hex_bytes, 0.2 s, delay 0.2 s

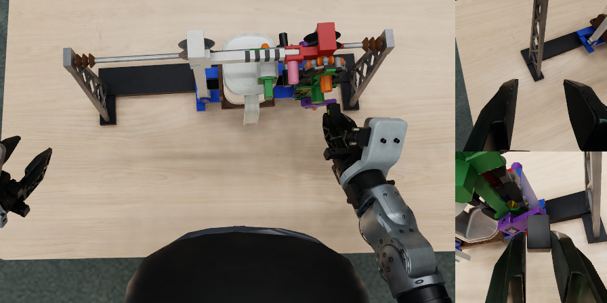R 153 711 178, -25 42 87, 92 39 8, 17. L -244 621 118, 32 57 76, 93 -2 -38, 38. Camera 821, 0 98 18, 100 0 0

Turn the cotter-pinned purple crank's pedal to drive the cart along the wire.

79F81C82D7FC8007F3FFF80080080080080080085C
